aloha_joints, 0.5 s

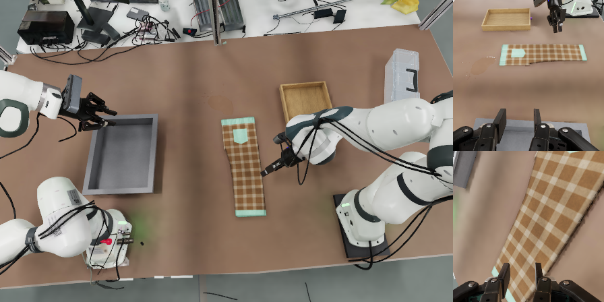R joints 47 -6 11 -162 105 149 -72, 165 -150 100, -17 64 -75, 44 -63 -64, 36. L joints 115 85 -119 -155 28 113 52, 328 405 354, 0 -71 -71, -100 0 0, 37. Camera -183 30 1201, 38 -2 -92, -8 -100 -1
[2.003, 1.484, -2.079, -2.702, 0.480, 1.974, 0.915, 0.42, 0.821, -0.099, 0.197, -2.827, 1.837, 2.606, -1.251, 0.40]

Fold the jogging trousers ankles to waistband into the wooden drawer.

[2.003, 1.484, -2.079, -2.702, 0.480, 1.974, 0.915, 0.41, 0.929, -0.129, 0.325, -2.806, 1.478, 2.762, -0.994, 0.40]
